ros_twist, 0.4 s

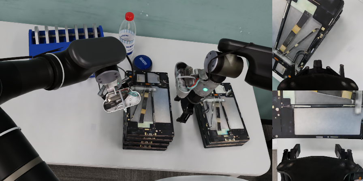R 407 -73 148, 1 21 -98, 100 -5 0, 70. L 441 121 150, 14 -24 -96, -46 85 -28, 0. Camera -4 206 932, 52 -15 -84, -7 -99 13

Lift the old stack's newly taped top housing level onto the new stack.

right_twist: {linear: {x: 0.001, y: 0.001, z: -0.017}, angular: {x: 0.00, y: 0.00, z: 0.00}}
right_gripper: {position: 0.070}
left_twist: {linear: {x: -0.002, y: -0.001, z: -0.034}, angular: {x: -0.04, y: -0.02, z: 0.12}}
left_gripper: {position: 0.000}
